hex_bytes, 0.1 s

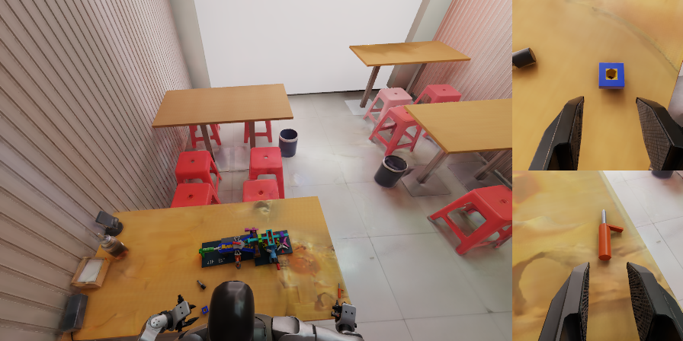R 317 1056 198, 20 48 85, 97 0 -24, 26. L -280 1037 165, 63 70 34, 47 1 -88, 38. Camera 1085, -2 74 67, 100 3 0

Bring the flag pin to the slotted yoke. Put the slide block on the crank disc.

8047FF873800800800B467F68088698008008008E3
